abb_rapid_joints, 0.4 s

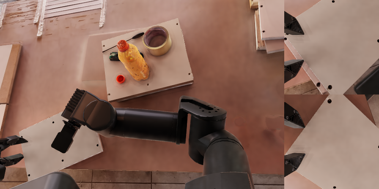R joints -42 -10 67 -94 54 21 78, 419 120 66, 23 28 -93, 65 67 36, 55. L joints -32 85 -54 -96 -19 -25 -40, 393 406 68, 27 -24 -93, -75 56 -36, 54. Camera 76 -241 902, 39 17 -90, -24 -93 -28
T_ROB_R: MoveAbsJ [-42.2,-10.1,67.0,-94.1,53.5,21.0,78.3], vmax, fine, tool0;
T_ROB_R: g_MoveTo 54.7;
T_ROB_L: MoveAbsJ [-31.7,85.5,-54.1,-96.1,-18.9,-24.7,-40.1], vmax, fine, tool0;
T_ROB_L: g_MoveTo 53.6;

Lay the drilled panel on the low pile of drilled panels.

T_ROB_R: MoveAbsJ [-46.4,-7.9,70.0,-90.4,49.0,21.3,74.7], vmax, fine, tool0;
T_ROB_R: g_MoveTo 51.7;
T_ROB_L: MoveAbsJ [-32.9,82.9,-53.4,-92.5,-18.6,-27.9,-40.3], vmax, fine, tool0;
T_ROB_L: g_MoveTo 51.6;
